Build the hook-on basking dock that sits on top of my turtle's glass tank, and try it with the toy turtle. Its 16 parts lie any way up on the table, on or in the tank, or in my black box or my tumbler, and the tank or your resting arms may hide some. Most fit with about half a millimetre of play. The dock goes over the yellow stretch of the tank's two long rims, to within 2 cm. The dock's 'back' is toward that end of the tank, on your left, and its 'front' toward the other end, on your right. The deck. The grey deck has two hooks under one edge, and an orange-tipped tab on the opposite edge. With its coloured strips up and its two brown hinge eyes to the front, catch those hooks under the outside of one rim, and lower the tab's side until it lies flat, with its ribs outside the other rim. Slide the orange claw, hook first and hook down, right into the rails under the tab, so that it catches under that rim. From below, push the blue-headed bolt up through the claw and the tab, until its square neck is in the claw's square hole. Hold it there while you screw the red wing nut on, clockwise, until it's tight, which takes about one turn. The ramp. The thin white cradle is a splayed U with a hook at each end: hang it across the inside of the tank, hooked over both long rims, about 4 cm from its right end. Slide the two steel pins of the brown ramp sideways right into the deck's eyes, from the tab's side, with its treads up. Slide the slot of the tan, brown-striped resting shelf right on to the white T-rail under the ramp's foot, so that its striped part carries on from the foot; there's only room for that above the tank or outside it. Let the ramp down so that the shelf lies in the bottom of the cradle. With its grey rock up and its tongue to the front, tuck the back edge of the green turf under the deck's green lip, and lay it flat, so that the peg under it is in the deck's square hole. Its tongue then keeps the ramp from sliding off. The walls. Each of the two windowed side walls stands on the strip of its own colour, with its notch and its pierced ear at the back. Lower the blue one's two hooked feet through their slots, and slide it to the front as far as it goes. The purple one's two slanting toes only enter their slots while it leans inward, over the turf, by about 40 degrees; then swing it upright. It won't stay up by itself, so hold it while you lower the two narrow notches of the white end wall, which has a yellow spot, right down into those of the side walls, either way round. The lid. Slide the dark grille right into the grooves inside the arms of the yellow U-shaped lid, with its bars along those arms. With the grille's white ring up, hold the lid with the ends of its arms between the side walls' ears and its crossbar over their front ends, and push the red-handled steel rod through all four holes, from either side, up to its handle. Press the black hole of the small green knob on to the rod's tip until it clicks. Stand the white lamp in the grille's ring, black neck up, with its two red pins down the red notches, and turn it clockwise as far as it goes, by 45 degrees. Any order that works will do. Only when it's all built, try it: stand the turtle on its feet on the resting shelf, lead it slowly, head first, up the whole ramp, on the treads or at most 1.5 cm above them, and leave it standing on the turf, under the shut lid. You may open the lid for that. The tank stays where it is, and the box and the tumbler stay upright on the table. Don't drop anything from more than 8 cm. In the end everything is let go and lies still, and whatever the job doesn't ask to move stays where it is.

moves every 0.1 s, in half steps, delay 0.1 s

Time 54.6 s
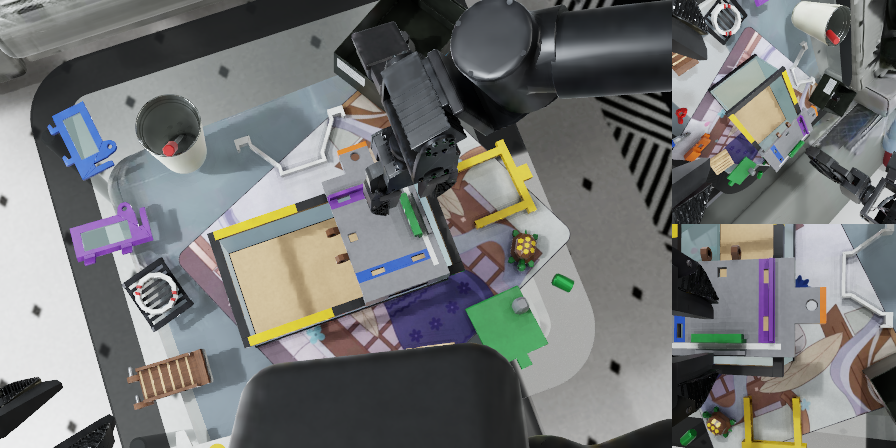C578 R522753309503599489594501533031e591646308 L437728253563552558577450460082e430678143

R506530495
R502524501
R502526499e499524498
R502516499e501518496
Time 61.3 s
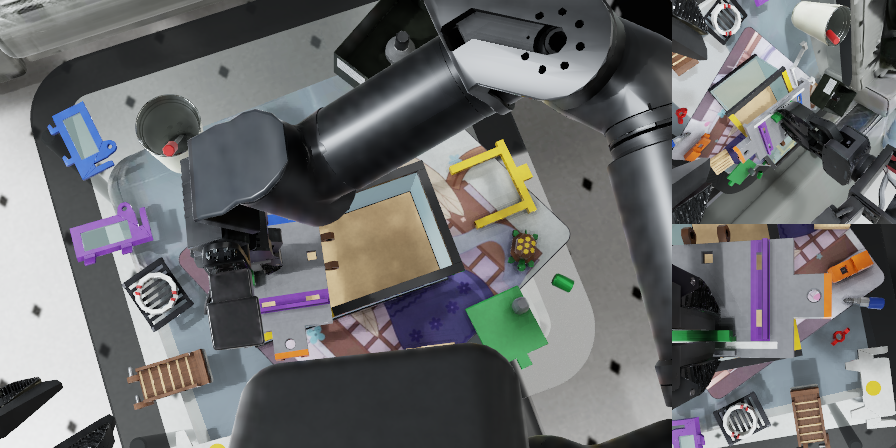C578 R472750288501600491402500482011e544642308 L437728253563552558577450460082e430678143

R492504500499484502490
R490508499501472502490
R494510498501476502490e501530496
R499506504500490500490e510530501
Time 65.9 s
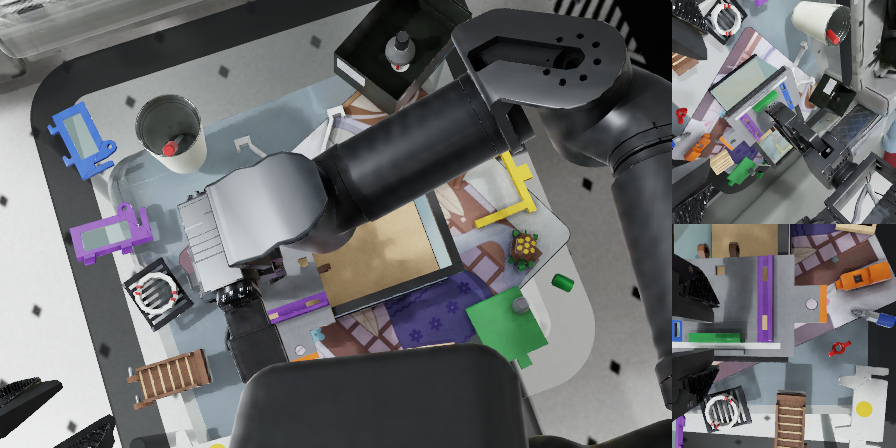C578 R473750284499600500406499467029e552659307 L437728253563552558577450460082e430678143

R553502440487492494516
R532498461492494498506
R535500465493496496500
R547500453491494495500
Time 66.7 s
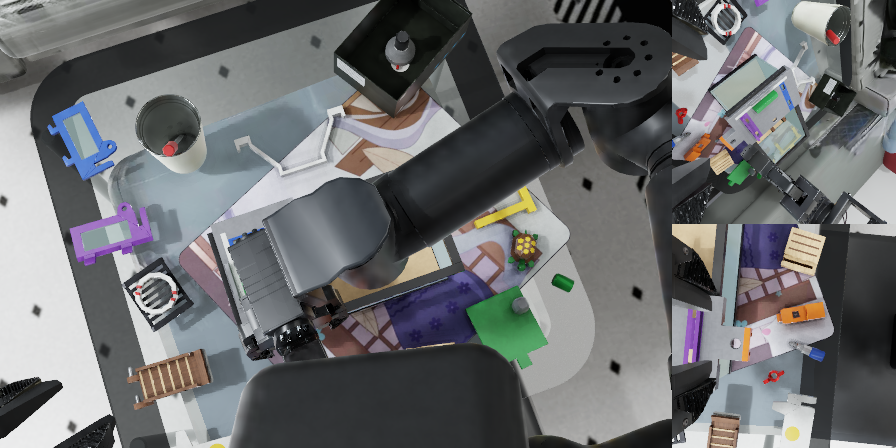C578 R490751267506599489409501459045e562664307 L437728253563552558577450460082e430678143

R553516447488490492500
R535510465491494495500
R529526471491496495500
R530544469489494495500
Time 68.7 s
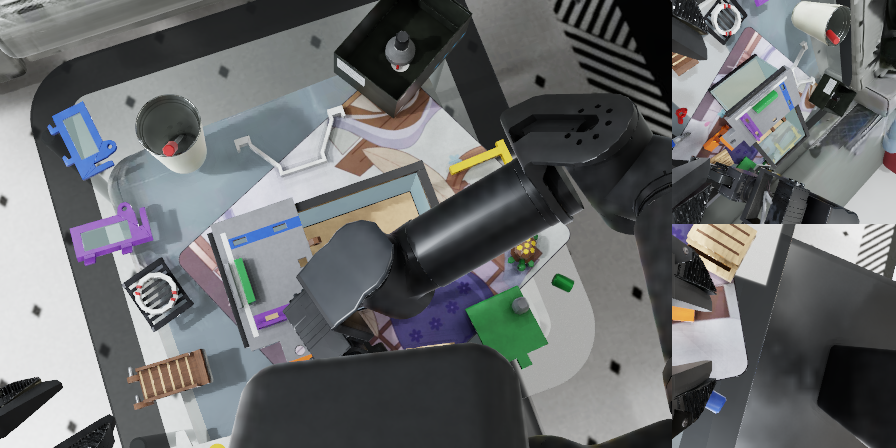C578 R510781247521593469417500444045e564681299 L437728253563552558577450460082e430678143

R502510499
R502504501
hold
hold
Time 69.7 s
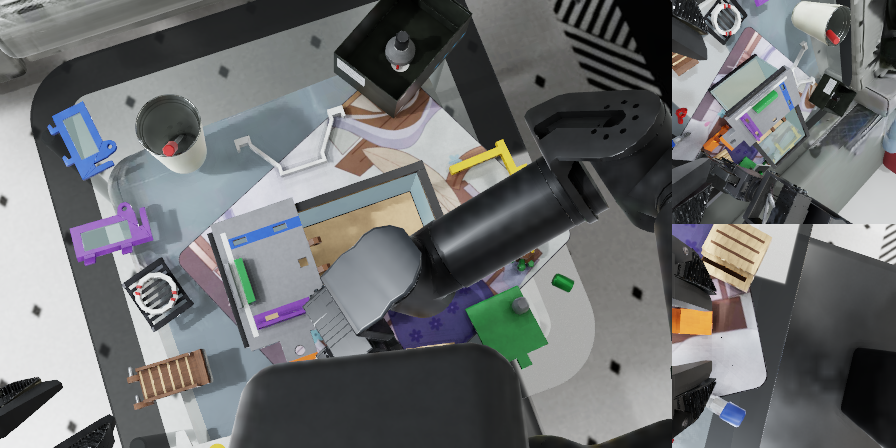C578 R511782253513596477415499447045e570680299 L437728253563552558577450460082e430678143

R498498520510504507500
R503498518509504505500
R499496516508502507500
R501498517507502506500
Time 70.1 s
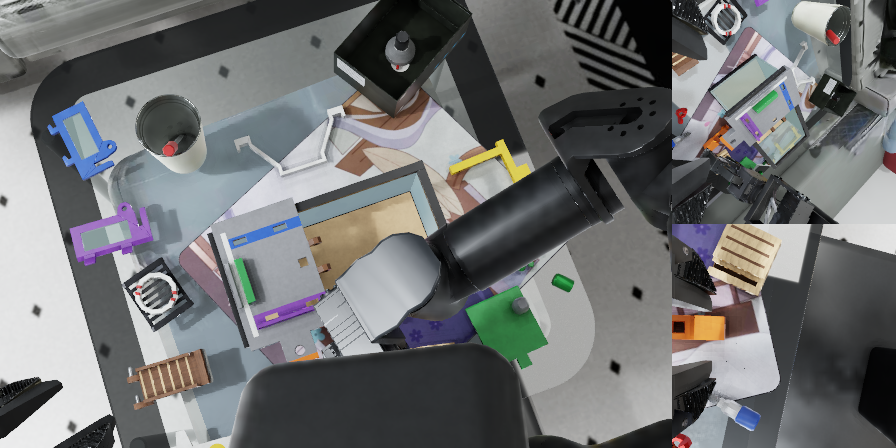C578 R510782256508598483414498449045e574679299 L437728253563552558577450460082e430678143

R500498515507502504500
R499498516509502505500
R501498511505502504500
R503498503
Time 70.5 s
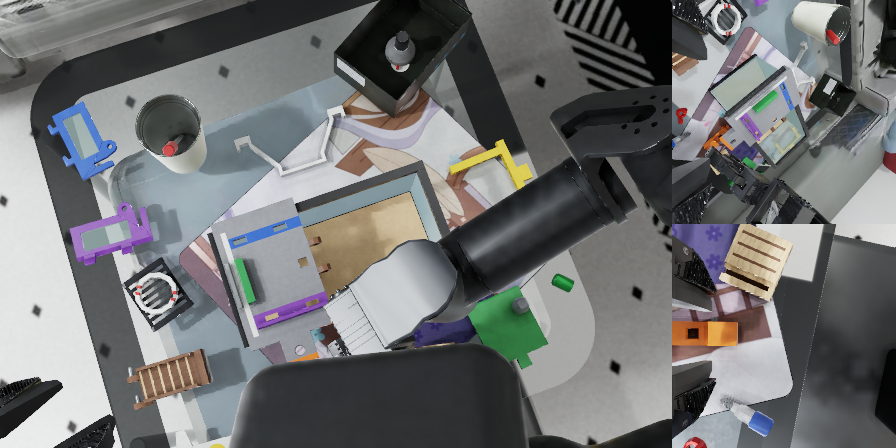C578 R511782259505599488413498450045e576679300 L437728253563552558577450460082e430678143

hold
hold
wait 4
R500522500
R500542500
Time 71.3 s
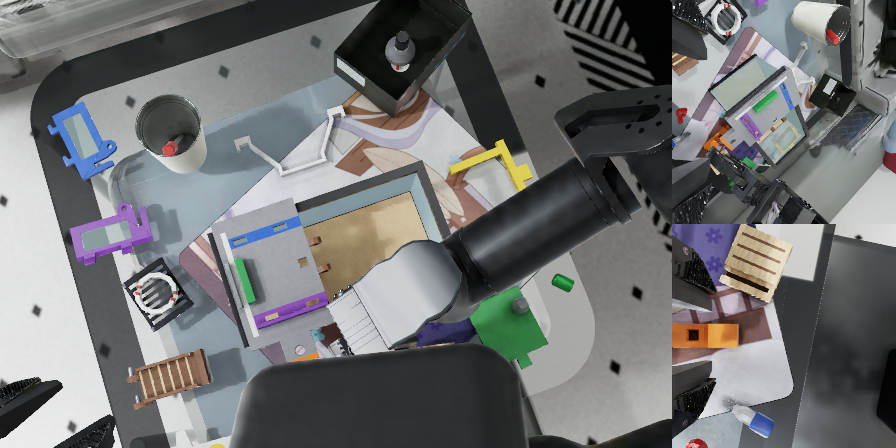C578 R510783259504599488413497450045e576679299 L437728253563552558577450460082e430678143

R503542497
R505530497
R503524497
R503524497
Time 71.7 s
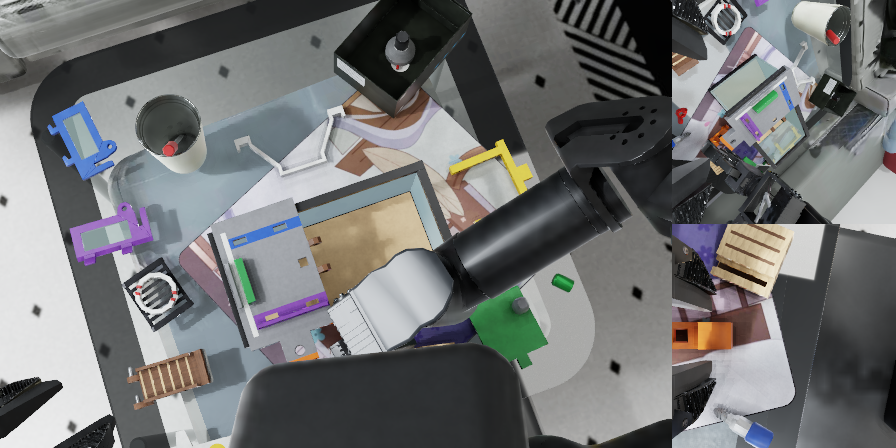C578 R511790259504599488413498451045e574682298 L437728253563552558577450460082e430678143

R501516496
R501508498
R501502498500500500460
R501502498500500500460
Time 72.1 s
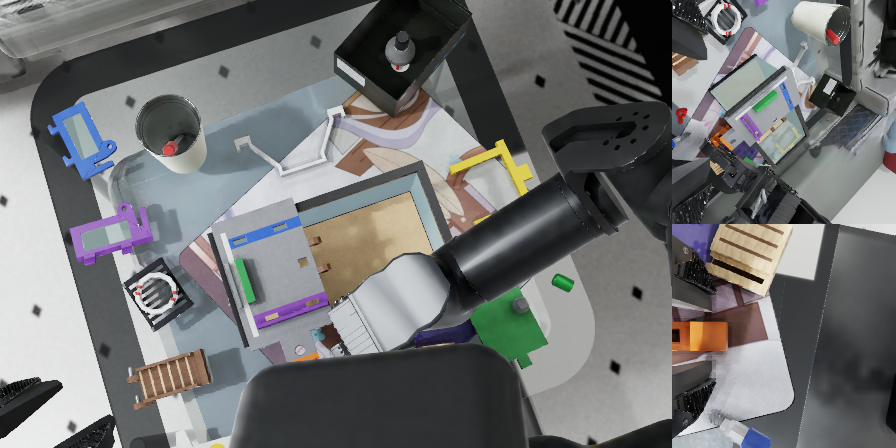C578 R511792259504599488413498450037e574682297 L437728253563552558577450460082e430678143

R501502498500500500464
R501500498500500500476
R501500498500500500476
R501502498500500500476
R501484498
R501466498
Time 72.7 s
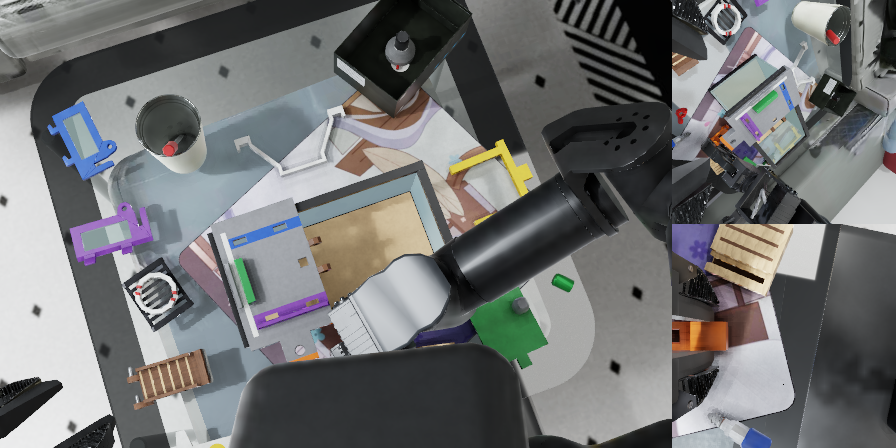C578 R511791258505599489413498450026e574682298 L437728253563552558577450460082e430678143

R498456499
R496454501
R498472499
R496490501
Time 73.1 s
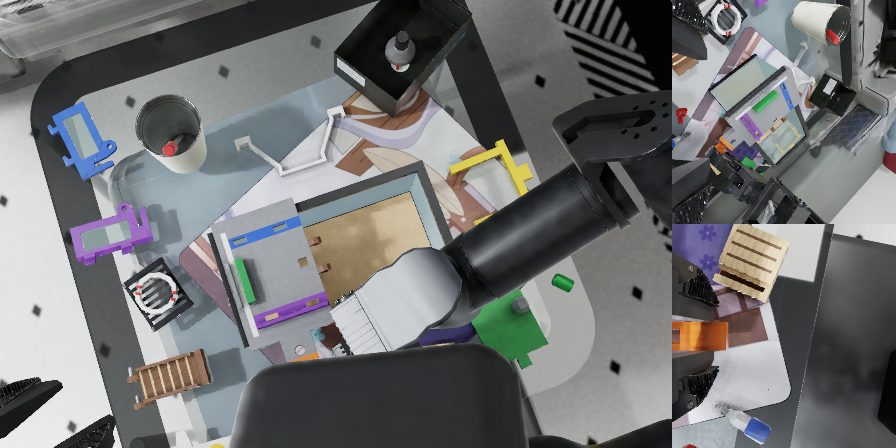C578 R511783258504599489413498450026e576680299 L437728253563552558577450460082e430678143

hold
hold
R477468472495508496490
R454438443488518492490
R435422423485518496490
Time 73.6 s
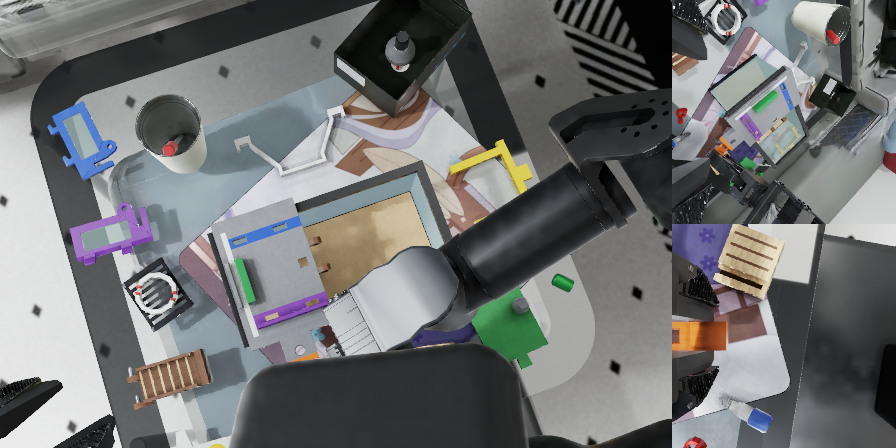C578 R507777253507599484410500456026e574681298 L437728253563552558577450460082e430678143

R438424426487518496490
R455452455490512497490
R474480482494506500490
R487494500
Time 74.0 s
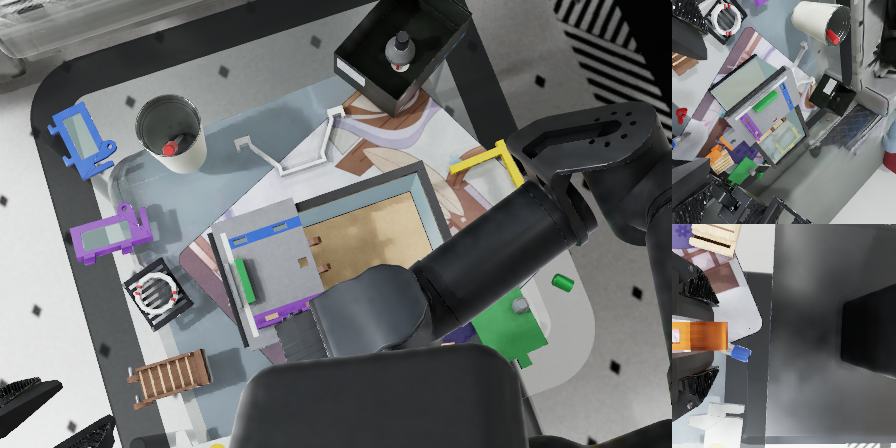C578 R498767244507597477406499465026e567683297 L437728253563552558577450460082e430678143

R487494500499504498490
R485494500497504497490
R485496500e496510493
R492498500e500510492
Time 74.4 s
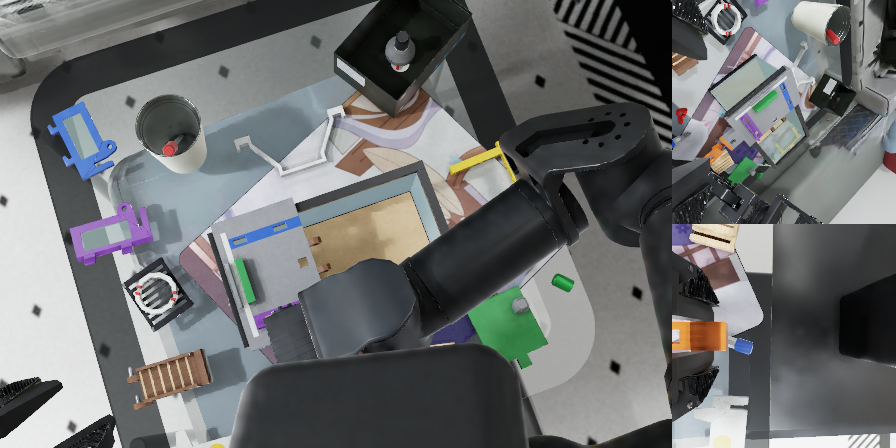C578 R496765244508597476406500467026e566684297 L437728253563552558577450460082e430678143

R497500497
hold
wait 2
R496500507500502500490
R494500513
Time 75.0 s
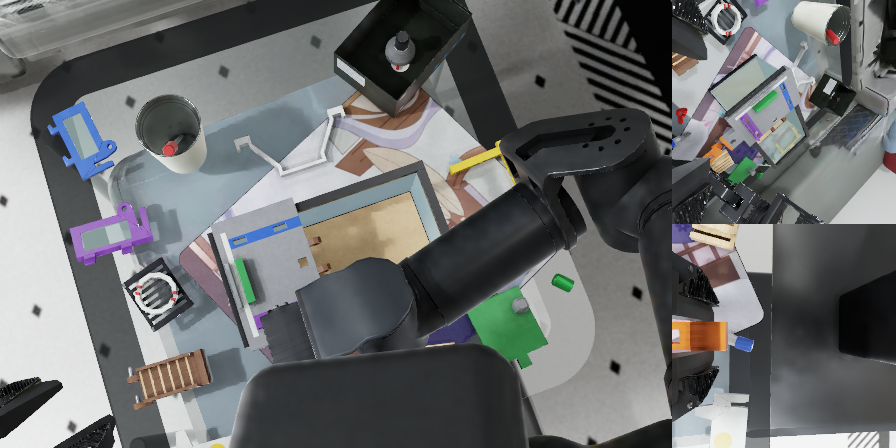C578 R495765244508597475406499467026e566685296 L437728253563552558577450460082e430678143

R496500513
R496500515
R494500515
R494500515
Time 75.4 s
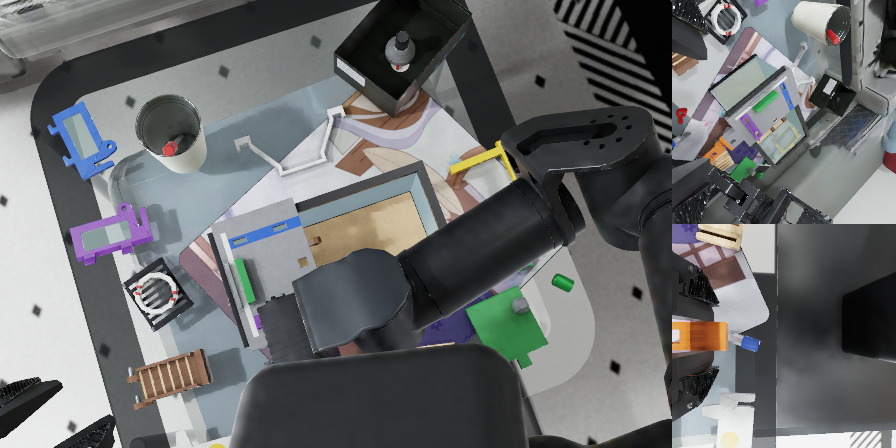C578 R494766247508597475405500467026e566684296 L437728253563552558577450460082e430678143

R494500515
R495500509
R498498506
hold
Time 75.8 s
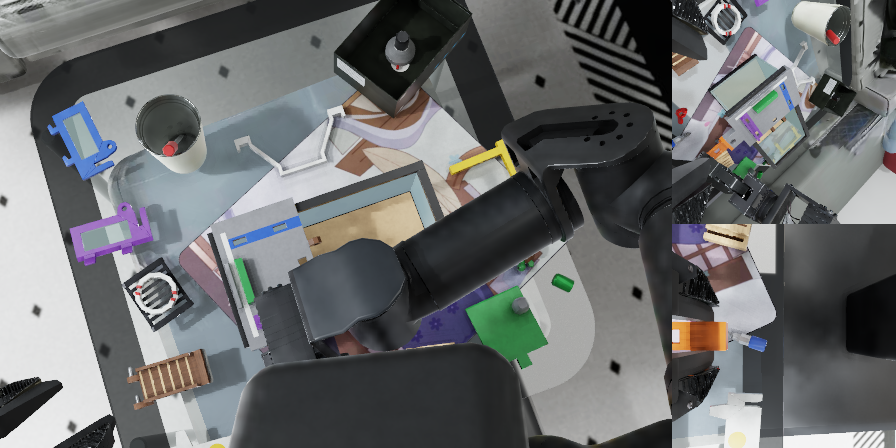C578 R494766248508597475405500467026e566683297 L437728253563552558577450460082e430678143

hold
R496500507
R493500517
R491500522
R491500524
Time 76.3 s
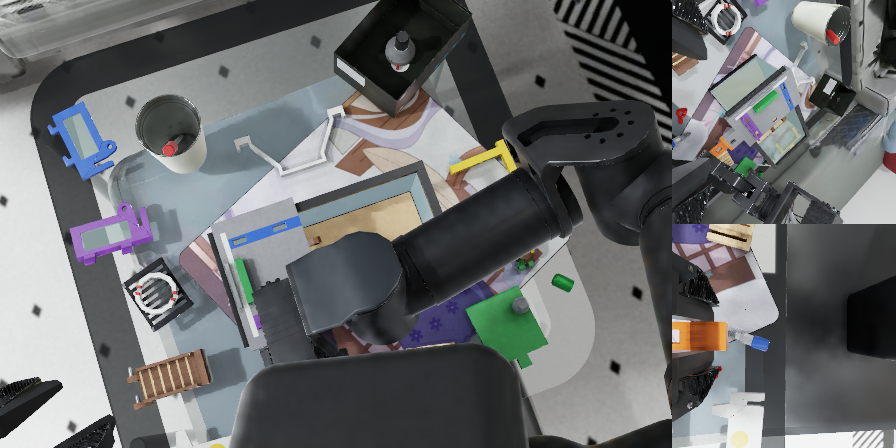C578 R493765251508597475406499467026e565683297 L437728253563552558577450460082e430678143

R493500523
R492500521
R494500515
R494500513
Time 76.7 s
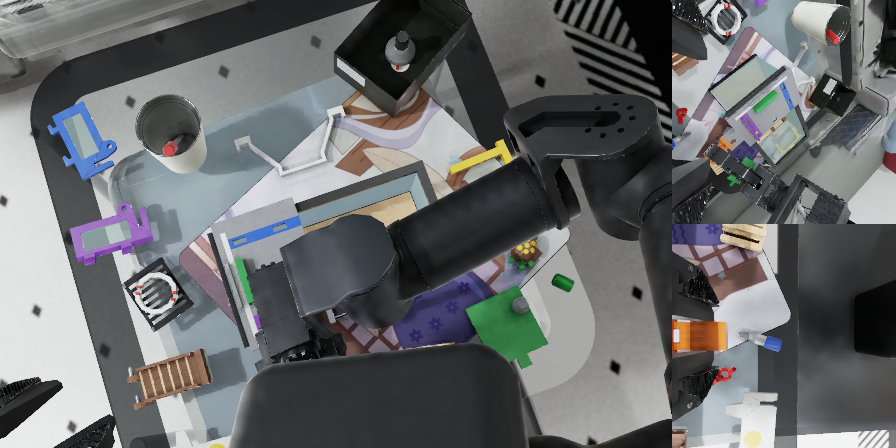C578 R492765254508597475405500468026e565682298 L437728253563552558577450460082e430678143

R494500513
R494500515
R494500513
R494500513e505502497
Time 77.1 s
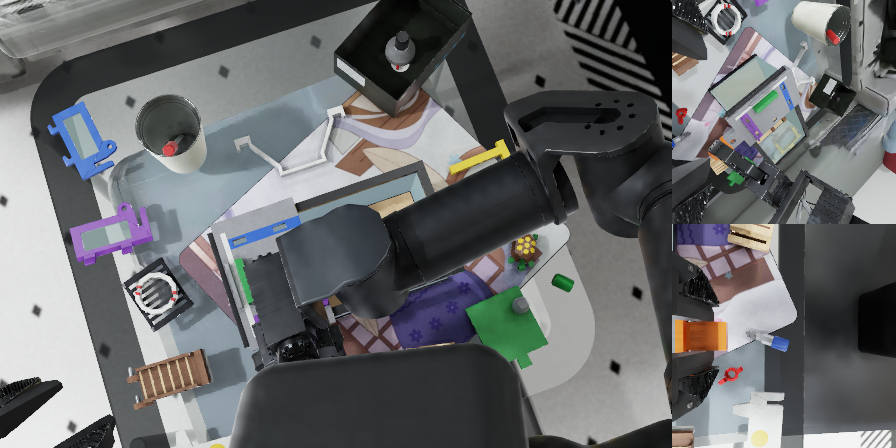C578 R491765257508597475405499467026e564681298 L437728253563552558577450460082e430678143

R498500508e505504497
R499502504
R499502504
R499502504
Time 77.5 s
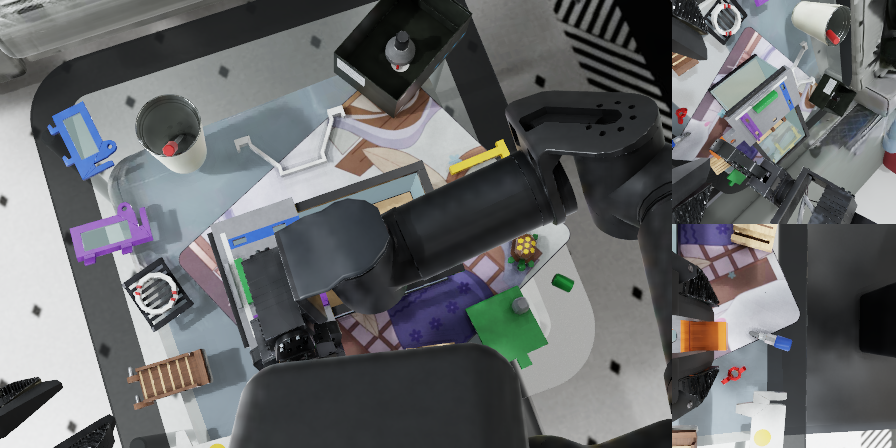C578 R491765257508596475405499467026e565681298 L437728253563552558577450460082e430678143

R499500504
R499500504
R499500504
R499500504
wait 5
R499500504501502502515
R499500502501502502515
R499500502500500500513
R500500492498498499506
R500500492
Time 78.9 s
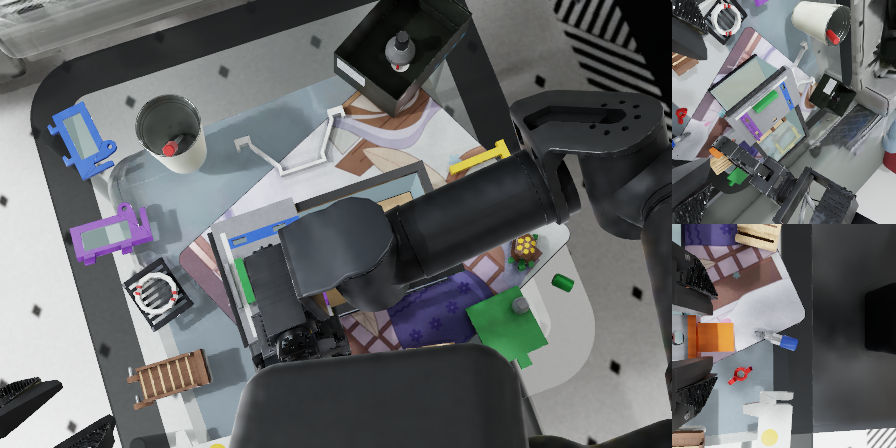C578 R490766259507597476405499469039e565681298 L437728253563552558577450460082e430678143

R503498490
R503498490
R503500490
R503500490
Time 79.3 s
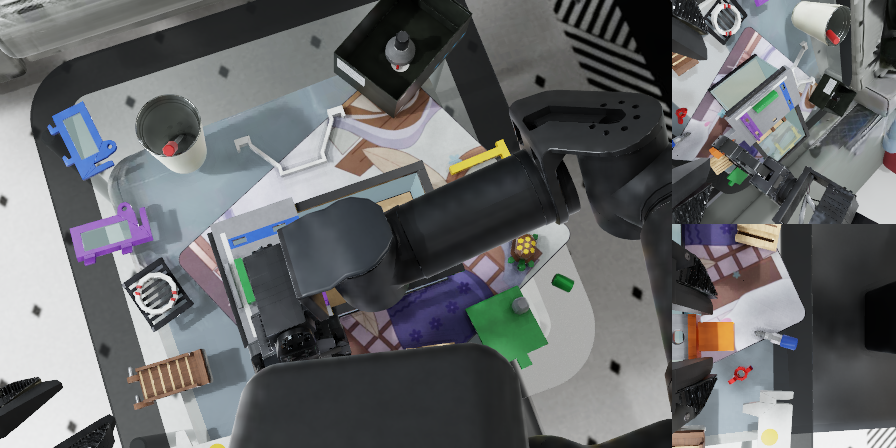C578 R490766259507597476405499469039e565681298 L437728253563552558577450460082e430678143

R503500490
R503500490
R503500490
R502498492
R500498494
R499498496
R501500496
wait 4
R500488500
R499476502
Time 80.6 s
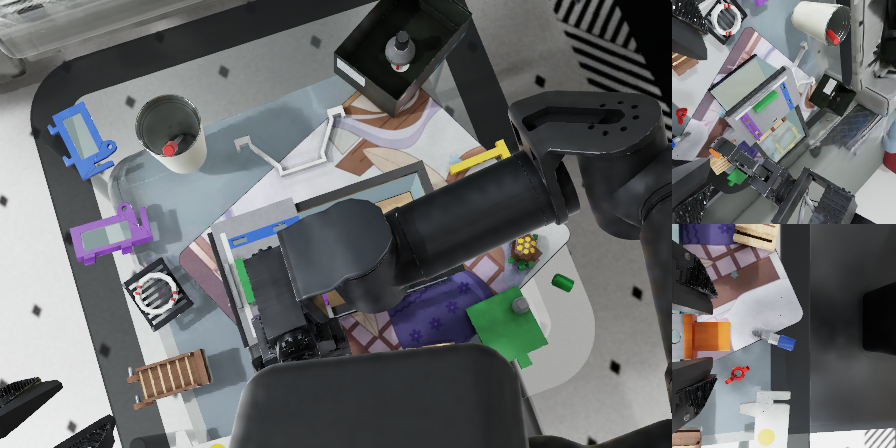C578 R491765258507597475405499468039e565681299 L437728253563552558577450460082e430678143

R495452511
R493438517
R482424505504516499519
R478416489509530496519
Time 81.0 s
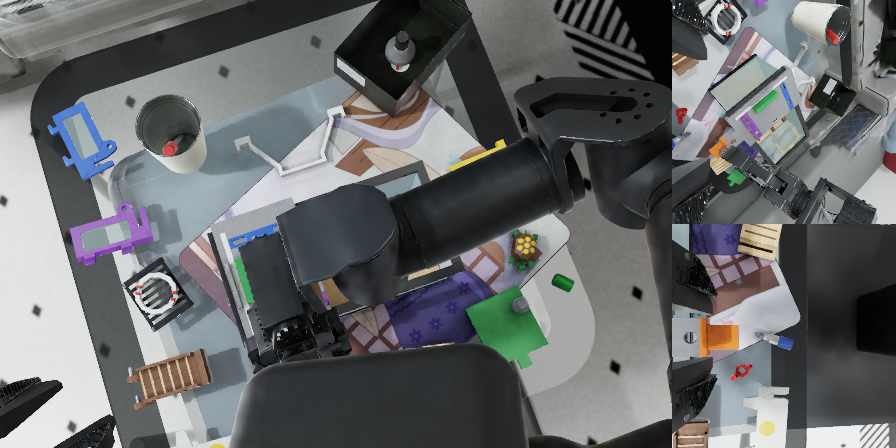C578 R490754260508597477404501473043e564679300 L437728253563552558577450460082e430678143

R470422468511534499515
R463434462513534500506
R461474455511534499500e425494493
R460508451509536498500e417496484
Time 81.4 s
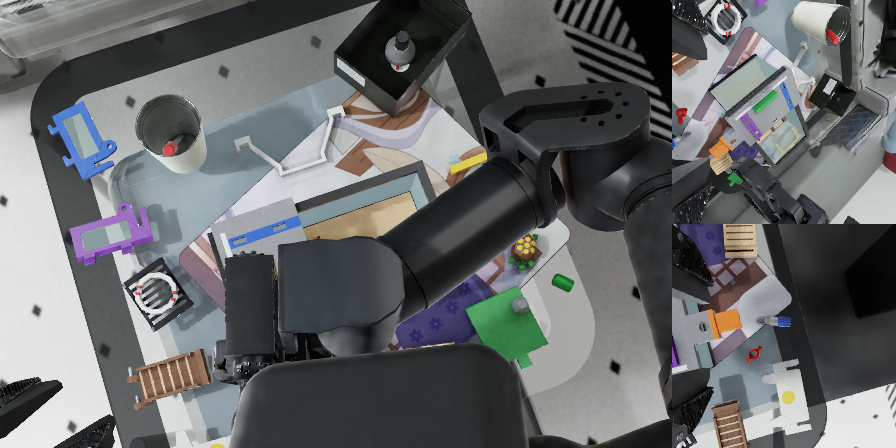C578 R482742253503598483400503500058e556679299 L437728253563552558577450460082e430678143

R479544473511534497500
R489566486511534499500
R502552492505524497500
R502550492503520497500
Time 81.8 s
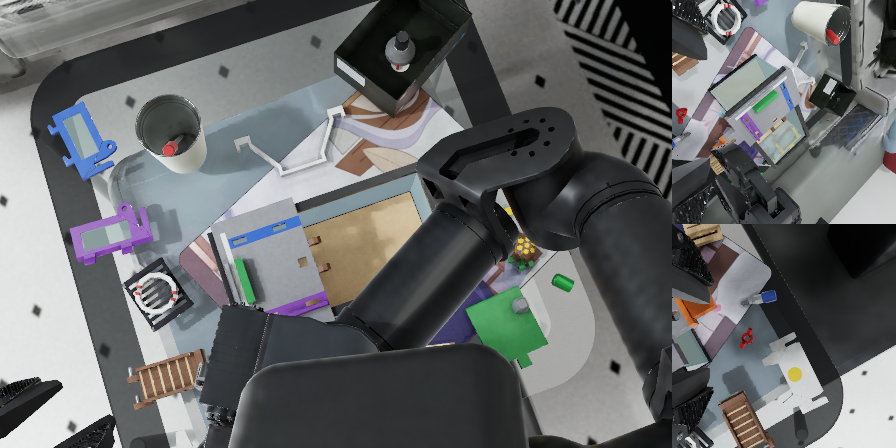C578 R479751249502599489403504522058e547683294 L437728253563552558577450460082e430678143

R498564501506526500500
R503562497507524498500
R505562497507524498500
R501562498506526500500
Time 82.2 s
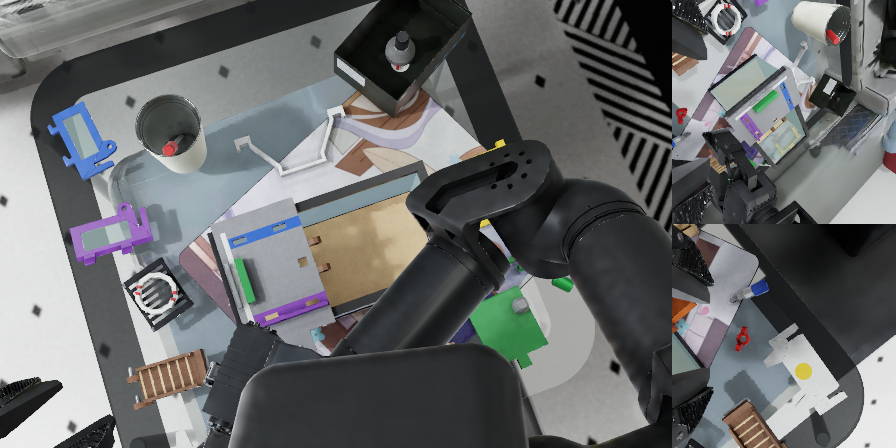C578 R478763250499600494408502539058e546689288 L437728253563552558577450460082e430678143

R505560497504524499500
R501534496502514499500
R502526499502510499500
R498528501504512501500e513532464
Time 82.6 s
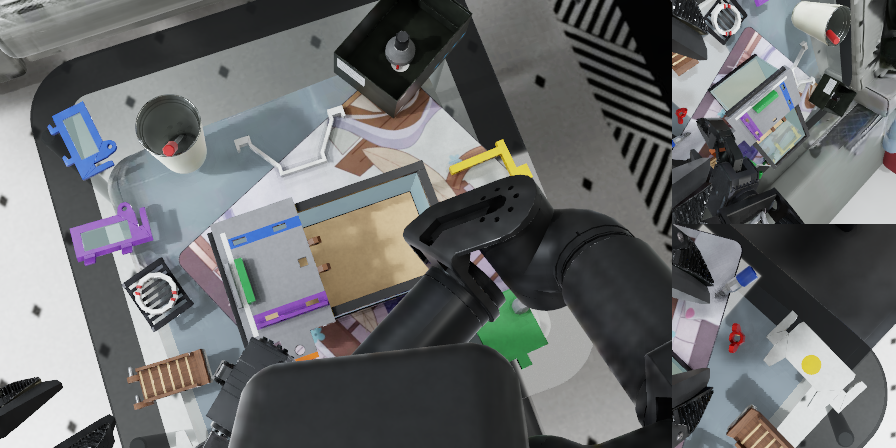C578 R478772249499600497414501550058e546695281 L437728253563552558577450460082e430678143

R502530499502512499500e516536459
R508528494501512498500
R502520499502510501500
R500516500502508501500
